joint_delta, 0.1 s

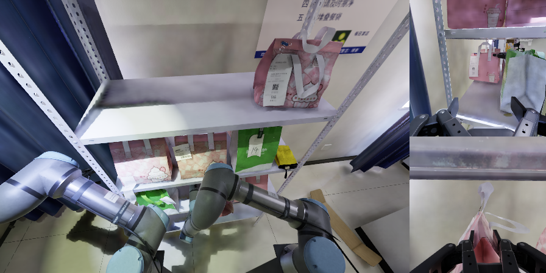R joints -21 -168 -87 75 21 0, 574 108 231, 100 0 0, 0 -100 0, 35. L joints -22 -150 -68 -129 48 170, 478 687 249, 35 -92 -17, -93 -36 1, 88. Camera -69 79 1140, 69 -3 -72, -4 -100 1

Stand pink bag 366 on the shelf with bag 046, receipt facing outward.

R552499495504461502465 L517523447534481494500
